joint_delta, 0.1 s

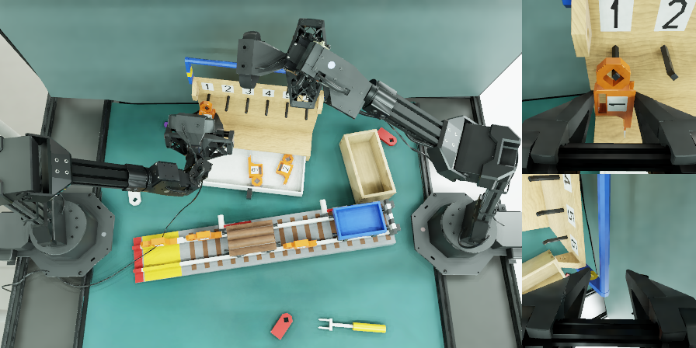R joints -21 19 -40 -31 98 -24, 263 -72 342, 51 -6 -86, 86 -10 51, 34. L joints 12 7 37 88 63 -131, 253 138 160, 93 -12 -35, -12 -99 1, 36. Camera -198 26 1035, 33 -2 -94, -1 -100 1

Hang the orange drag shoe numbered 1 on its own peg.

R500500500500500500501 L511506491507491497464
